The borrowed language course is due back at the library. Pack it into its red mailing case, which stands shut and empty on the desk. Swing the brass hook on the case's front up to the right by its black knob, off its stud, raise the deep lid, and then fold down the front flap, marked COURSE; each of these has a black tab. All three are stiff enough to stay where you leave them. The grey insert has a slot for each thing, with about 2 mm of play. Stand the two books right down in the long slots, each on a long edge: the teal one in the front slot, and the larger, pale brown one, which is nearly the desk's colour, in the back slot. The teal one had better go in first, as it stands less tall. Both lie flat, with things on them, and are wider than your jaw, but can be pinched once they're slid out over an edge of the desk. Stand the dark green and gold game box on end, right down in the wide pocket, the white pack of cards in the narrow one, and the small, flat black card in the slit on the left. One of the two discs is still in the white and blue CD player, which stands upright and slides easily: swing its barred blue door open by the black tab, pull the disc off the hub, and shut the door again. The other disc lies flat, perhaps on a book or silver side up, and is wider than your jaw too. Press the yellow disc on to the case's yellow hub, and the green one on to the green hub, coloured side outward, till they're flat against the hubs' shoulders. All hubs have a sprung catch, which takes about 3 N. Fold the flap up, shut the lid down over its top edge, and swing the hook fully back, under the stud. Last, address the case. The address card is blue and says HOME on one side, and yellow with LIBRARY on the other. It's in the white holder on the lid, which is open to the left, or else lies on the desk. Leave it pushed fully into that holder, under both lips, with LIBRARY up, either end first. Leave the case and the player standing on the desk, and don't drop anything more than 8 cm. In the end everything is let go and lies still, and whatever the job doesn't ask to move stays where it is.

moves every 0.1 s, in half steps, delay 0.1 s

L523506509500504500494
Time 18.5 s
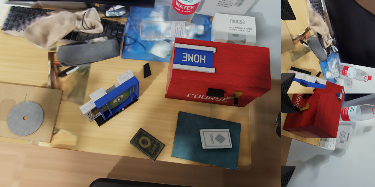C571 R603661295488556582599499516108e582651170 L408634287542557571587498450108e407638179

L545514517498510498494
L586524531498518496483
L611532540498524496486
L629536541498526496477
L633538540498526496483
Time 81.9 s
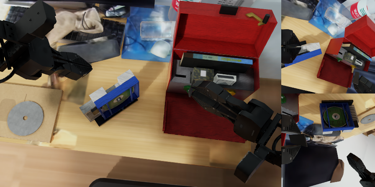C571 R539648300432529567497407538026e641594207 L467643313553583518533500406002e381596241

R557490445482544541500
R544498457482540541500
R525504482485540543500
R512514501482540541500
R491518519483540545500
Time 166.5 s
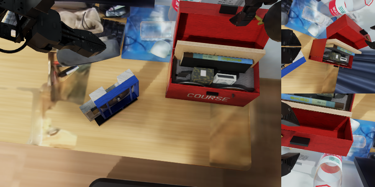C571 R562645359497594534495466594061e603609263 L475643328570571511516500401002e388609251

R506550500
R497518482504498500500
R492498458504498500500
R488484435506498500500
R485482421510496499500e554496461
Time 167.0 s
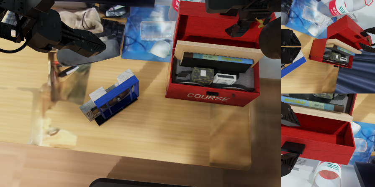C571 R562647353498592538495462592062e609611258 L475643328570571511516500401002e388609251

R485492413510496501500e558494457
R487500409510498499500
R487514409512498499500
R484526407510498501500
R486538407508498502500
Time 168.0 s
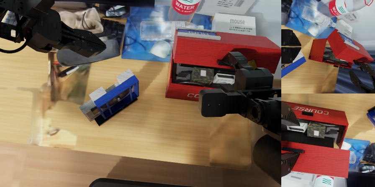C571 R557656314497578562495438578062e625619235 L475643328570571511516500401002e388609251

R495578442506500502500e500554432
R497582446500500500500e496554432
R498572464500502500500
R500562472
R499546482500500500500
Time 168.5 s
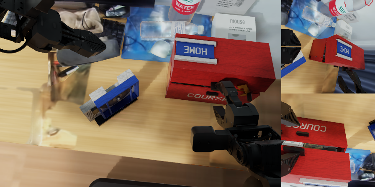C571 R556672305497574567496433574062e625628223 L475643328570571511516500401002e388609251

R499540486e496520462
R499526490e496516472
R502514494
hold
hold
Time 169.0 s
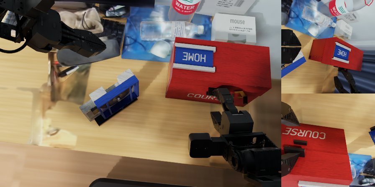C571 R556677303497574567496433574062e624630218 L475643328570571511516500401002e388609251

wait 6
R499490482
R498482464
R524492467502500500487
R553504477504502500487e540462438
R573510488506502498475e550442429
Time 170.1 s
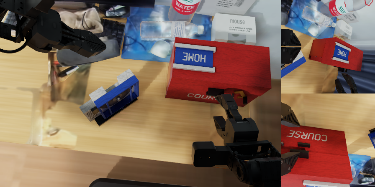C571 R561675298497573569496431573053e629625213 L475643328570571511516500401002e388609251

R580518493506502500481
R584518497506502498472
R584514499506502496480
R578516499506500498475
R574516502506500500484
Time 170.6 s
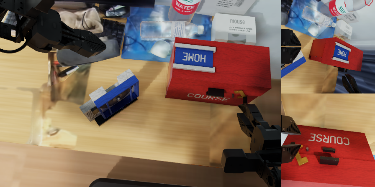C571 R580680298497568573497427568016e639607202 L475643328570571511516500401002e388609251

R549508521504500500490
R522500541504498500500
R496502534
R485508523500500500500
R475514510
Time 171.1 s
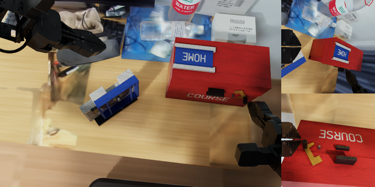C571 R584682304496567574497426567003e640601202 L475643328570571511516500401002e388609251

R472512508
R470510506
R474508506
R486504505
R494500502e494516494
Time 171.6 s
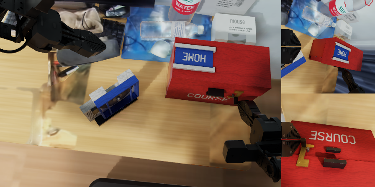C571 R579685305496567574497426567003e637611202 L475643328570571511516500401002e388609251

Re496510494
hold
hold
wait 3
R501494480
R506490462
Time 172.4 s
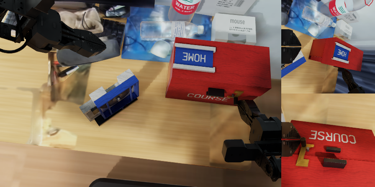C571 R579684304496566575497425566003e638610202 L475643328570571511516500401002e388609251

R496482458494492498500
R486474463490486497500
R461448490484470497500
R440432510474458498500
R446390529482458493500
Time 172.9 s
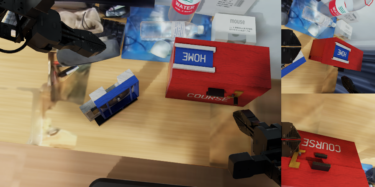C571 R569676295481578560482438576003e641597204 L475643328570571511516500401002e388609251

R450372529486460493500
R462372542496472494496
R477378559504484496500
R485420591506496498500
R493452625510508499500
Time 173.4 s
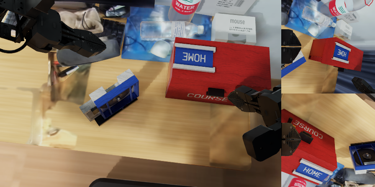C571 R561650306475584548461446574000e639601212 L475643328570571511516500401002e388609251

R487486613504512504500
R488498601500512500500
R492504573498508498500e454542563
R493502551500506500500e466526542
R500502526
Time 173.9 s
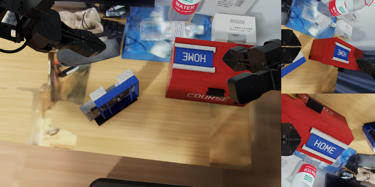C571 R558650328478584550467445577000e628619229 L475643328570571511516500401002e388609251

R500500508
R504498502
R504500502
R504500502
R504500502
R504500502
R504500502
R504498502
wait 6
R500520504
R498538508498500500500
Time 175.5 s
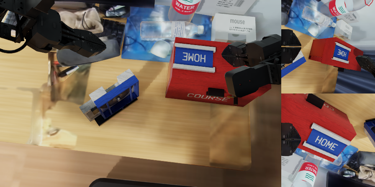C571 R559651330479583551468445577000e626621230 L475643328570571511516500401002e388609251

R496544504
R496536502
R498520500
R496508498
R496502500
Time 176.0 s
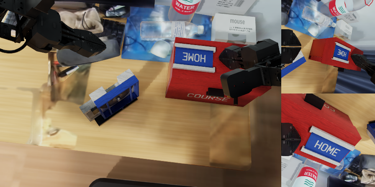C571 R559657330479584550468446578000e626622230 L475643328570571511516500401002e388609251

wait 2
R496500498
R496500498
hold
R496506498
R496510498
R498514498
R498510500
R500508500
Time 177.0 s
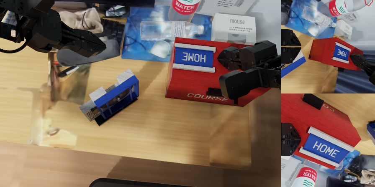C571 R558659330479584550467445577000e625623229 L475643328570571511516500401002e388609251

R500508498
R500500500
hold
hold
hold
hold
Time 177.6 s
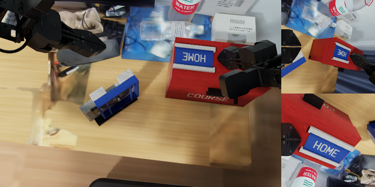C571 R558659331479584550467446577000e624624230 L475643328570571511516500401002e388609251

hold
R500502500
R480502501
R462502502502498502500
R450502503
R450502503
R450502503
R450502503
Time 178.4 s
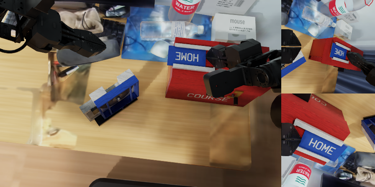C571 R548659332478583551467445576000e619627235 L475643328570571511516500401002e388609251

R452502503
R452502503
R458502504498500498500
R464502504
R480502503
